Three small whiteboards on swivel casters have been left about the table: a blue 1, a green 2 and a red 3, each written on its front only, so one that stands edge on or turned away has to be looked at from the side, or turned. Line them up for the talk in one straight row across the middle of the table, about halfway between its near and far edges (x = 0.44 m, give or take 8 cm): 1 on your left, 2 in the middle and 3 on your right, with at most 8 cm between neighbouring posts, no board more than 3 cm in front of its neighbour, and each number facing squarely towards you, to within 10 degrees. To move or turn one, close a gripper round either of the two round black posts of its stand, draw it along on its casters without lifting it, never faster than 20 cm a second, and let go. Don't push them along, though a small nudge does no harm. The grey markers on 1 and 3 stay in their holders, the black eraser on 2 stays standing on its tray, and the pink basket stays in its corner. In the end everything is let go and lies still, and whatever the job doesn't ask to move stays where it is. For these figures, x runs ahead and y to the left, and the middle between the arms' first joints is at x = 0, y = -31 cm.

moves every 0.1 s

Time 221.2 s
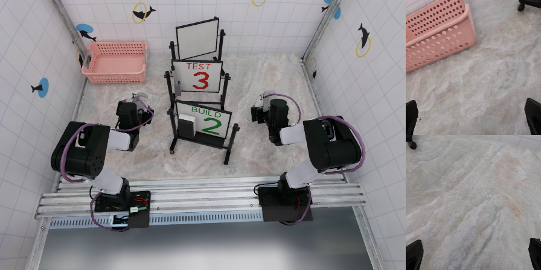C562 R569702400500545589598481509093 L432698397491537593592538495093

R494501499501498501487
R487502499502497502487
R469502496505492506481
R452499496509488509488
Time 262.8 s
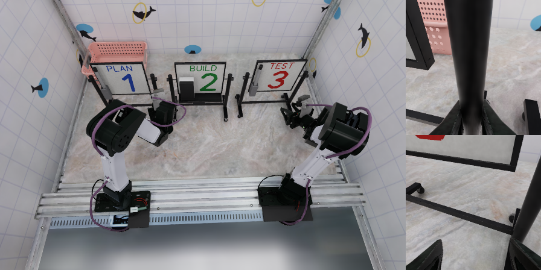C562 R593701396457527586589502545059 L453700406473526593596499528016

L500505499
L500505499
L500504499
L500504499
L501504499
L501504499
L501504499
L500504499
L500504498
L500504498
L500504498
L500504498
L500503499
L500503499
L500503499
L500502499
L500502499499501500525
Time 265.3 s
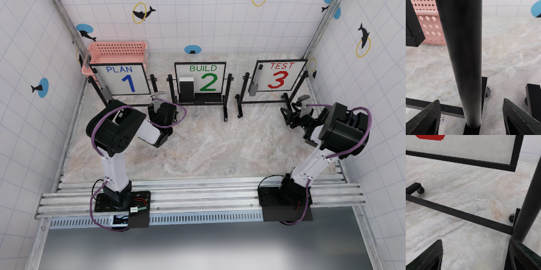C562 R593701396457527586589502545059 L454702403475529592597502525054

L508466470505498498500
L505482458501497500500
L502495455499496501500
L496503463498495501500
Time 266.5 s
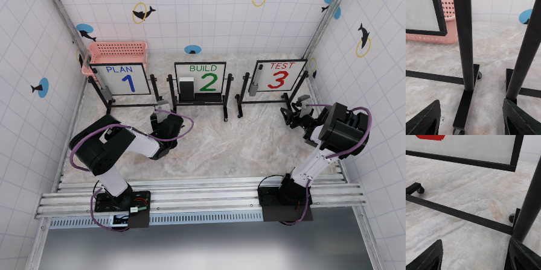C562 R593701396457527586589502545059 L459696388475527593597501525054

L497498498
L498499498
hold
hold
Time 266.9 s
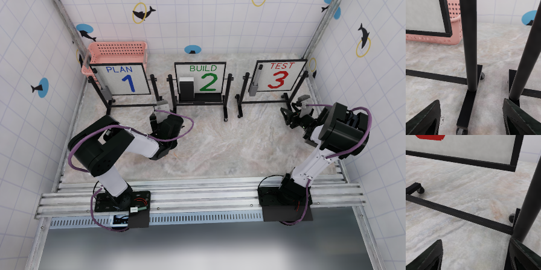C562 R593701396457527586589502545059 L458696387473527593596501527054

hold
hold
hold
hold
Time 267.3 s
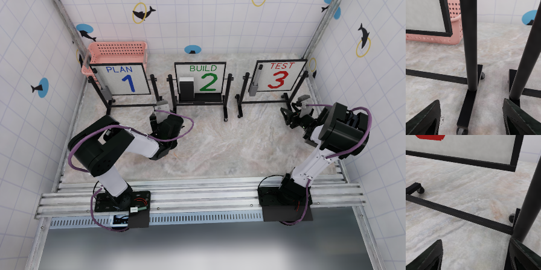C562 R593701396457527586589502545059 L458696387473527593596501527054

hold
hold
hold
hold
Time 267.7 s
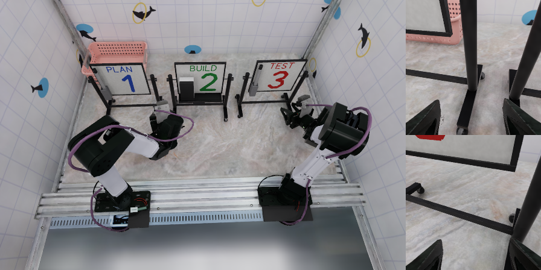C562 R593701396457527586589502545059 L458696387473527593596501527054

hold
hold
hold
hold
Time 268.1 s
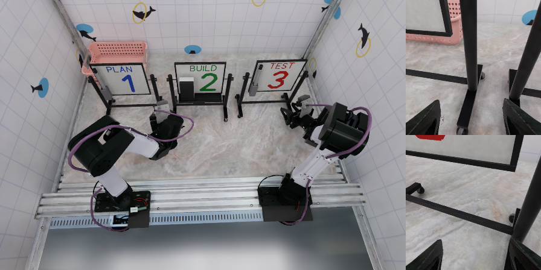C562 R593701396457527586589502545059 L458696387473527593596501527054

done
